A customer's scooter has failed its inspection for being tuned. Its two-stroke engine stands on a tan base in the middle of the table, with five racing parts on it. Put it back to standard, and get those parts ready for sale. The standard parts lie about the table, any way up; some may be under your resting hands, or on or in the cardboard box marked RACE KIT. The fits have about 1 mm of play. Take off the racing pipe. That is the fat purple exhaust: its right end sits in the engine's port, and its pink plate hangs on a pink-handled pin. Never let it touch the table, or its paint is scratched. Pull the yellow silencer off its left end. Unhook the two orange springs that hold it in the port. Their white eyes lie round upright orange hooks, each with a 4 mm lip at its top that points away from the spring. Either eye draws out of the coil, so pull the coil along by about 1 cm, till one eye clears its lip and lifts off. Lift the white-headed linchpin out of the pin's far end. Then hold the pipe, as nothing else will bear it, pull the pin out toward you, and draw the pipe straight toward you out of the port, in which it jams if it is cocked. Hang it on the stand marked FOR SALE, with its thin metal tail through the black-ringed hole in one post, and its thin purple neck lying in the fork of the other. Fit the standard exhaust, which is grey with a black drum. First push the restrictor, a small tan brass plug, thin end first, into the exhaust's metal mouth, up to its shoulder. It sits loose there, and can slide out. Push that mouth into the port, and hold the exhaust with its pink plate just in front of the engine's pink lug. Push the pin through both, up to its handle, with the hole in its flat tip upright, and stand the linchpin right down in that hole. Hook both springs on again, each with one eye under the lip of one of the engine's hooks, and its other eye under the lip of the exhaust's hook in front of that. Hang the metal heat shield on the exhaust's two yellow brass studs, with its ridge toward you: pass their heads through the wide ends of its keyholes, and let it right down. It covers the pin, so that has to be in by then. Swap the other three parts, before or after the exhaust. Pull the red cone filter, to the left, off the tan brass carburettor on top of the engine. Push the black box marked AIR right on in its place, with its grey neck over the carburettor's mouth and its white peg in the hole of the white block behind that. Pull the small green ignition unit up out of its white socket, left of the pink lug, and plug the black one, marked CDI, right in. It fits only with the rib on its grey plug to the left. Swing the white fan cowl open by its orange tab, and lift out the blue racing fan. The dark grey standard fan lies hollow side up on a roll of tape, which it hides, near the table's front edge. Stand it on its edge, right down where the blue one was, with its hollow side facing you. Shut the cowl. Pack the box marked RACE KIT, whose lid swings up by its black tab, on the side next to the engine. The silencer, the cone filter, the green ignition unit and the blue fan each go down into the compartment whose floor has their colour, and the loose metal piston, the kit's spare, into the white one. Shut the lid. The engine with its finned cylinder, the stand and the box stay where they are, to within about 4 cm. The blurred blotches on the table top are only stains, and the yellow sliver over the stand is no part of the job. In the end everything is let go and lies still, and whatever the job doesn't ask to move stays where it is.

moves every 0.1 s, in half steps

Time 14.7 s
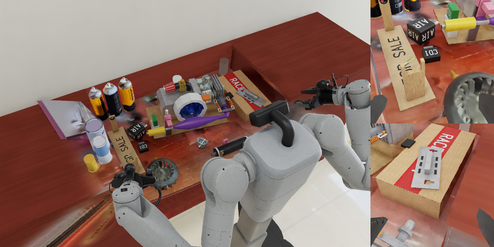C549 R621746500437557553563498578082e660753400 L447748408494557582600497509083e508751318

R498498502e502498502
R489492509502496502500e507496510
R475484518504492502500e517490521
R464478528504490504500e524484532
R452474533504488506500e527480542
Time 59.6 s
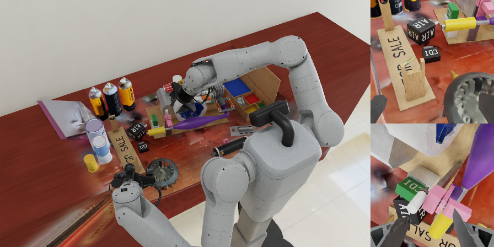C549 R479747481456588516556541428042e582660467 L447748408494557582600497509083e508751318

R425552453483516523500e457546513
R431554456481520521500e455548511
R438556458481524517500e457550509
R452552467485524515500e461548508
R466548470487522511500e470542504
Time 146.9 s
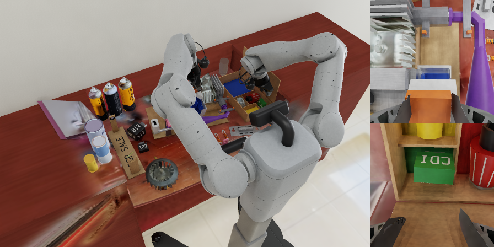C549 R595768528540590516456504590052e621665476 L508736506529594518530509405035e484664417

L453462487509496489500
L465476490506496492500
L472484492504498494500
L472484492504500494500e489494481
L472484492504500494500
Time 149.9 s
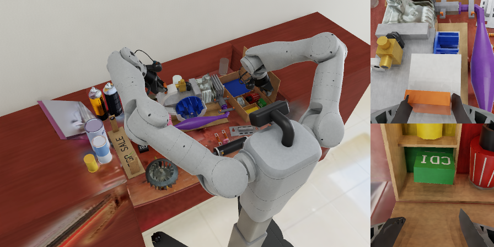C549 R595768528540590516456504590052e621665476 L473726496553578535538515409037e465671399

L488502497
L490502497
L488504497500500498500
L488504497
L488504497
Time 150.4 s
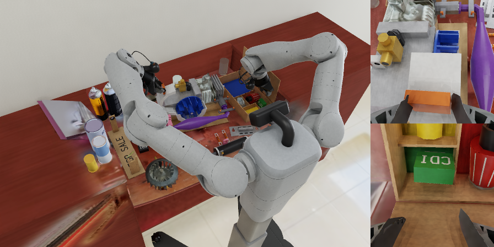C549 R595768528540590516456504590052e621665476 L471727495554577535538515409037e464673399

L490504497
L488504497500500498500
L488504497
L490504497
L490504497
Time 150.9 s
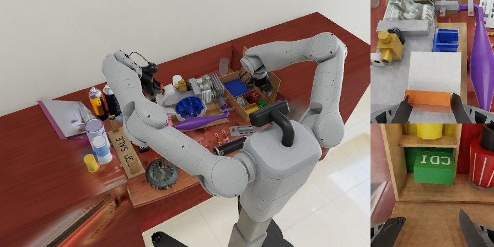C549 R595768528540590516456504590052e621665476 L470727495555576535538514409037e464673400

L490504497
L490504497502500498500
L490504497
L488504497e504496502
L490504497e506494504
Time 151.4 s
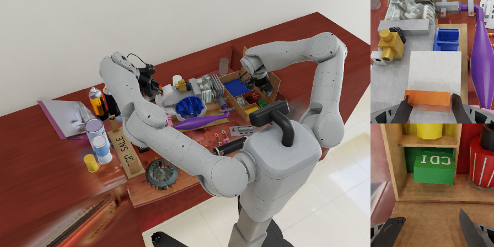C549 R595768528540590516456504590052e620665476 L468728494556575536538515409037e464674400

L492504498
hold
hold
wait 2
R476492499502486496500e486496499
R411478488509452487500e448486497
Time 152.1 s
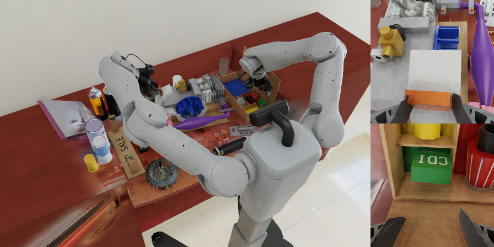C549 R591767528541589522448503586052e617664476 L468728494556575535538515409037e464674400

R328468461513412477500e404478492
R275472420516384471500e377480484
R267484381518378473500e375488476
R302498365513394479500e393496473
R374506394507430486500e429500480
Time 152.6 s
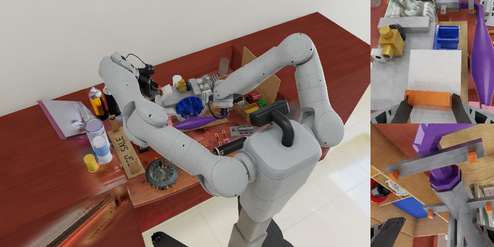C549 R541761507517575564401512512052e592660471 L467728494556575535538515409037e464674400

R451506451500472494500e473502490
R493502490
hold
hold
hold
R429502486503480508500e472512498
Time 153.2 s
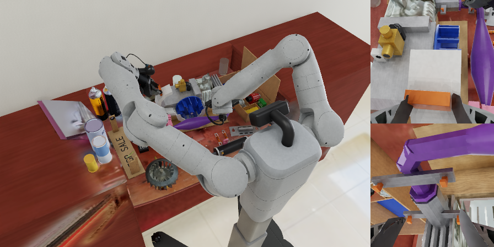C549 R535761503511574567401512502052e587661470 L467728494555575535538515409037e464674400

R291502439510444525500e422538491
R259502405508436529500e407546486
R374506432499466516500e450528491
R471502484500494504500
hold
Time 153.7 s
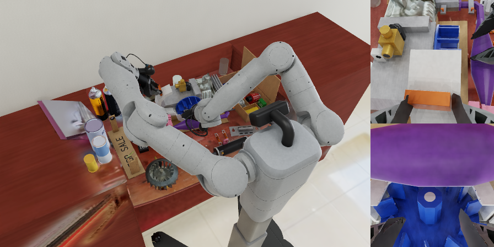C549 R503761492480570568404499472052e575667468 L467728494555575535538515409037e464674400

hold
hold
hold
R500510508500500500487
R497520514500500500487
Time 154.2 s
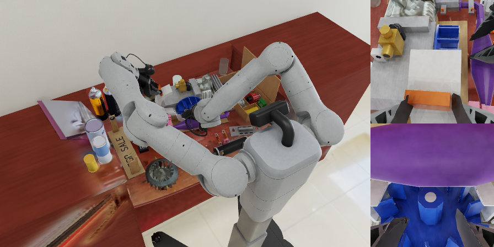C549 R503762493480570569404499473043e575667468 L467728494555575535538515409037e464674400

R497518512500498500493
R495516512
R495520516
R497518514
R497518514
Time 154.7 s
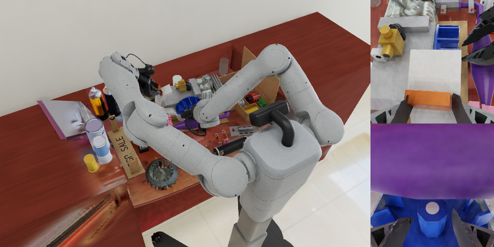C549 R502766496480570569404499473040e574670470 L467728494555575535538515409037e464673400

R493518516
R495520516
R495514510
R498508506
R498504502500500500460
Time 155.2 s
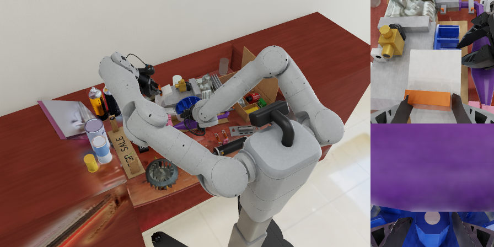C549 R501769499480570569404499473033e573673471 L467728494555575535538515409037e464673400

R498502500500500500460
R498502500498500500475
R500502500498500500475
R500502498500500500474
R500478498
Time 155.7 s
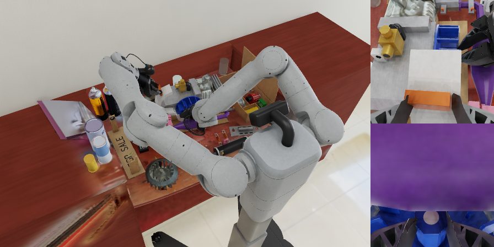C549 R501769499480570568404500473026e574672471 L467728494555575535538515409037e464673400

R500454500
R498436500
R496432500
R496434500
R496434500
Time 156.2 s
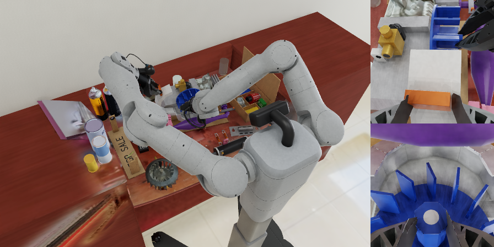C549 R501755499481571568404500473026e579665469 L467728494555575535538515409037e464673400

R496438500
R496442502
R498422500
R498398502
R494426502
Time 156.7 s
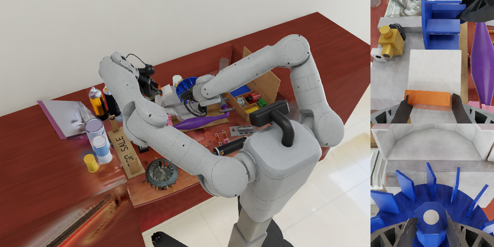C549 R502738499481571568404500473026e585658466 L467728494555575535538515409037e464673400

R494472502
hold
hold
R502500500498500502490e506500502
R506506504490504505490e516500507
R513512511479508511490e529502514
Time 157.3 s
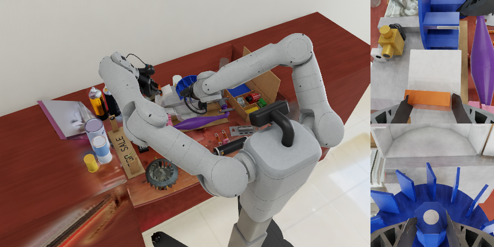C549 R502737499480572566404497474026e586657466 L467728494555575535538515409037e464673400

R521516517471514516490e545502521
R527518520464520524490e557504524
R525514522460524532490e568508526
R524508526455528539490e578512527
R520500529453534545490e587516523
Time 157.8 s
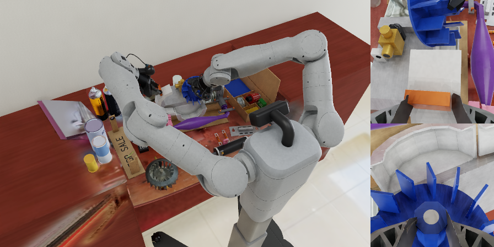C549 R507742503468586540407464502026e604660473 L467728494555575535538515409037e464673400

R522488537451538549490e591522520
R519476547452544555490e595526516
R522466561454548559490e600532510
R530460572456552561490e598538504
R541458585458554560490e596542498
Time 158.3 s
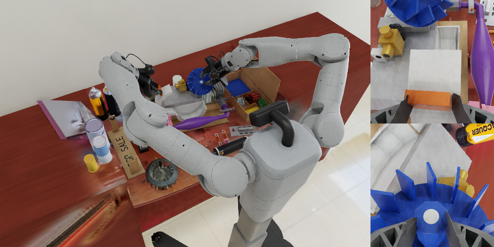C549 R512735517437574524448437558026e627668476 L467728494555575535538515409037e464673400

R554458594462556558490e589544493
R564464598467558554490e583544489
R574474595469556548490e573544485
R579484587471550540490e563542484
R577492577476544535490e553538483
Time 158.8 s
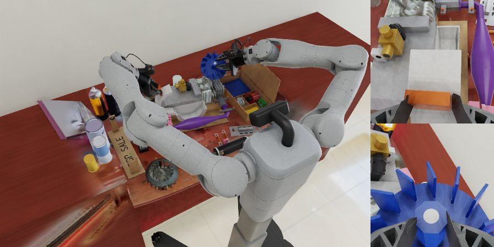C549 R529728540424552540511450586026e646678473 L467728494555575535538515409037e464673400

R568498564482538527490e541532485
R553502545487528519490e529524488
R531500524491516511490e516514493
R511498509498506504490e506506496
R502494502
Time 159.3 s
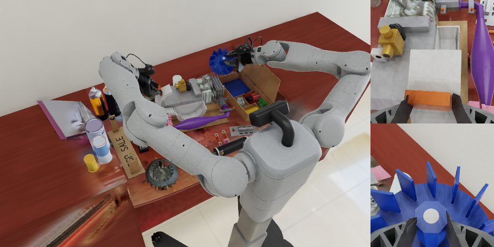C549 R539729548427547549532460586026e652683471 L467728494555575535538515409037e464673400

R500494500
R500494502
R498494502
R498494502
R500494502
R500494500
R498494500
R498494502
R500494502
R500494502
R498494500
R498494500
R500494500
R500494502
R498494502
R498494502
R500494500
R500494500
R498494500
R498494502
R500494502
R500494502
R500494500
R498494500
R498494504500502504490e500500500
R495494510498508508490e496500504
R495496520493516514490e492500505
R492500526489522517490e485498509
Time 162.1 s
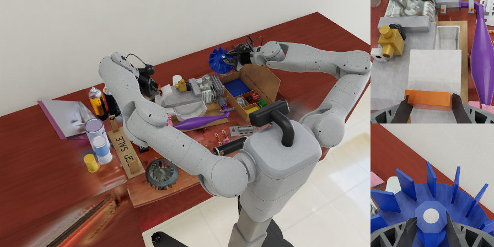C549 R539729550427545552539465585026e651683472 L467728494555575535538515409037e464673400

R498506534487530519490e481498513
R507516541483538519490e479498515
R517530541479542517490e477498517
R528546540477546515490e475500516
R542560533473550510490e473502516
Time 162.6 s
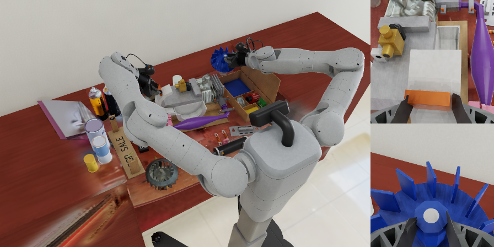C549 R544737562446546570575490565026e645683476 L467728494555575535538515409037e464673400

R553574521472552506490e473502516
R556578509472550502490e473502516
R558582496472546496490e475504514
R557576486474540492490e477506513
R547564481478534493490e481504511
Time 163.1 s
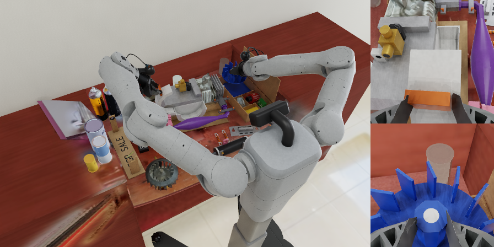C549 R560758562478566572596500528026e639683479 L467728494555575535538515409037e464673400

R535546480484526495490e486504507
R519526487490514497490e492502503
R506508494e498500502
hold
hold
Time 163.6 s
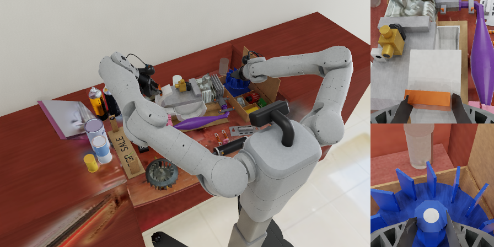C549 R564763559486571569598500519026e637684480 L467728494555575535538515409037e464673400

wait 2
R497506510
R495514518
R495520522
R495520524
R495516520
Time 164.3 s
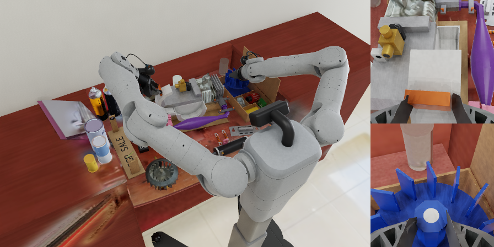C549 R563767564487571569598500519026e634685482 L467728494555575535538515409037e464673400

R497520512
R498526506
R500530502
R500522500
R500522500
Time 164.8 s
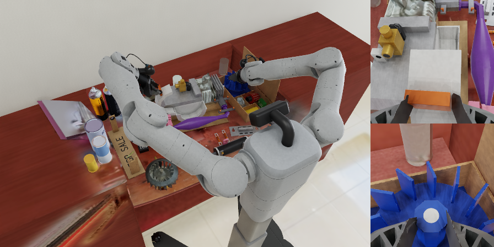C549 R563772565486570570598500519026e632688483 L467728494555575535538515409037e464673400

R498526502
R500532500
R500532500
R500530500
R500530500
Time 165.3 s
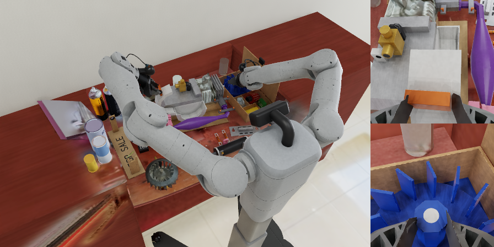C549 R562779565486570570598500519026e630690485 L467728494555575535538515409037e464673400

R500530500e482500505
R500524500e480494505
R502512502
R502504504
R500502500502500500514
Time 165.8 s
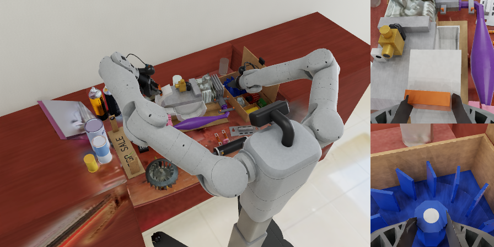C549 R562783565486570570598500519026e627690486 L467728494555575535538515409037e464673400

R500502500500500500514
R500502498500500500512
hold
hold
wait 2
R500472500
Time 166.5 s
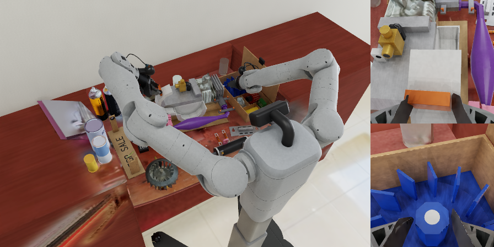C549 R563783565486570570598500519039e628690485 L467728494555575535538515409037e464673400

R500440500
R498420504
R496422502
R498434502500498502540
R498442502500498502540
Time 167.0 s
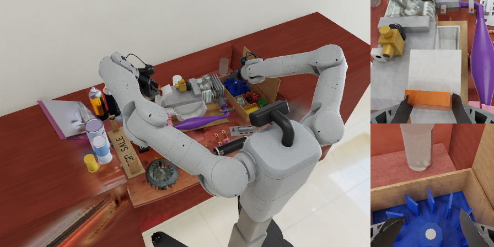C549 R563768565486570570598500520053e632684482 L467728494555575535538515409037e464673400

R498466502500500502528
R496486500500500502509
hold
hold
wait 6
R498498498502498496500e496498500
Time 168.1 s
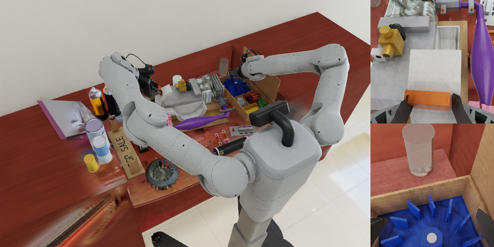C549 R562764565486570570598501520081e633682481 L467728494555575535538515409037e464673400

R495494490507492486500e492492500
R489488479514482475500e488486499
R480480467522474463500e482480499
R475470458531468458500e478474497
R465458452535462454500e476468495
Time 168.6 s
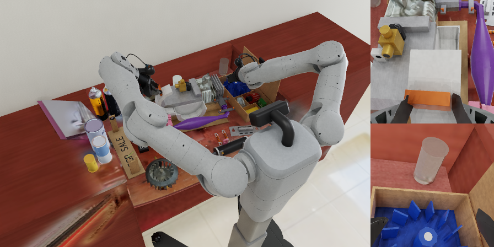C549 R558758558489559580588468536081e629677481 L467728494555575535538515409037e464673400

R461446445541460452500e474466492
R450434439547456457500e473464490
R442430428549454461500e473464488
R441428420548456467500e473466488
R439432412546458475500e475468488
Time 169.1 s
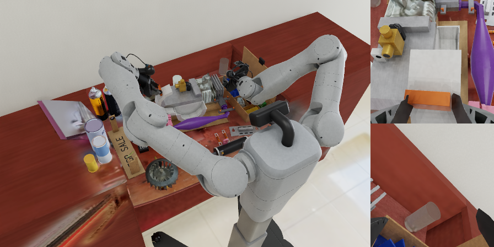C549 R544739541470526592554425538081e623669478 L467728494555575535538515409037e464673400

R445440412541462483500e477472489
R457452419533468486500e481476489
R470466434525476492500e487482491
R483478459514486495500e490490493
R493496484504494496500e496496498
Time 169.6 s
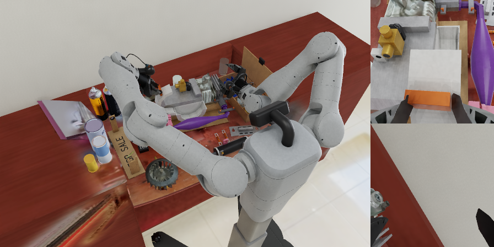C549 R536729525452508587539413530081e619664476 L467728494555575535538515409037e464673400

R498498496
hold
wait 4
R490504495502498498500e492502501
R467510484506488492500e474502506
R436522462513474487500e451506509
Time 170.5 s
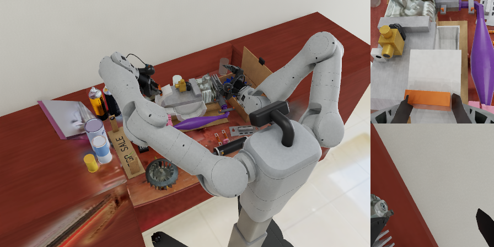C549 R531729522446506584534410528081e615665476 L467728494555575535538515409037e464673400

R410536438517462481500e431510512
R391554411520452475500e411518512
R379570380524444475500e397528510
R379584350523436477500e387540505
R387594319521430477500e384548497
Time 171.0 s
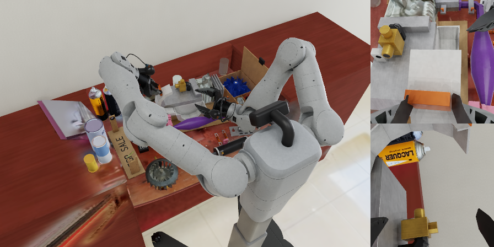C549 R501744492413506549503401517081e592671478 L467728494555575535538515409037e464673400

R406596298519428481500e389552487
R429592283515428487500e393560481
R455584285513432491500e403560474
R478570298508440497500e418558471
R495554327506450498500e434552472
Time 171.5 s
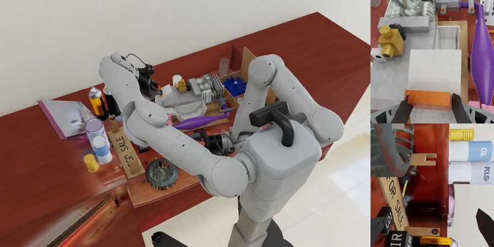C549 R488763438401510491490401500081e569683472 L467728494555575535538515409037e464673400

R504538368502462500500e451538475
R505522420500476500500e471524484
R502510468500490500500e488512493
R498504496
hold
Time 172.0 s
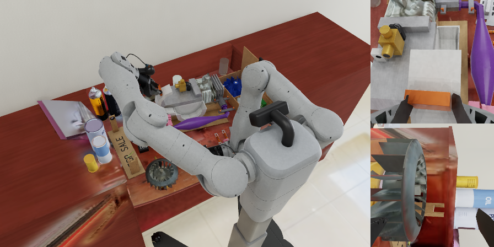C549 R488767424403510477490401497081e563688470 L467728494555575535538515409037e464673400

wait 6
R500512500
R500524498
R500528498e509540519
R498528498e513542521
R498520506
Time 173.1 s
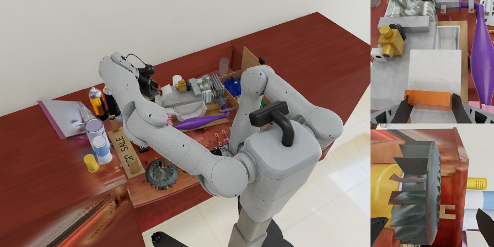C549 R488773424403511476490401497081e563694472 L467728494555575535538515409037e464673400

R488512497
R478510497
R472508492
R482502495
R482500495
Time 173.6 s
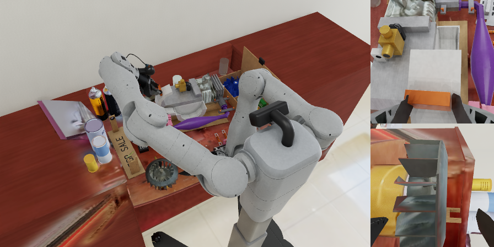C549 R484776423403511477490401497081e562697471 L467728494555575535538515409037e464673400

R476502495
R474500492
R480498497
R488498497
R490498497
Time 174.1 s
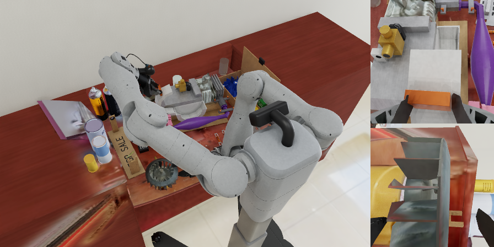C549 R480776422403511477490401497081e560698469 L467728494555575535538515409037e464673400

R494498498498502500460
R498498500498502502460
R500498500500500502460
R498498500500500500460
R498498502500500500460
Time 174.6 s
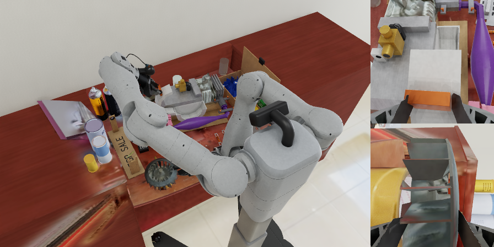C549 R480776421403510477490401498046e560699469 L467728494555575535538515409037e464673400

R500498502500500500460
R500498502500502500460
R498492502
R500488502
R500474502
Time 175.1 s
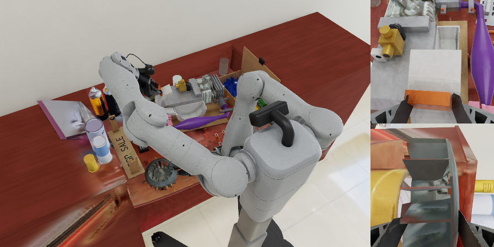C549 R480775421403511477489401498046e560698469 L467728494555575535538515409037e464673400

R498462504
R496456504
R498456504
R498470502
R498486502
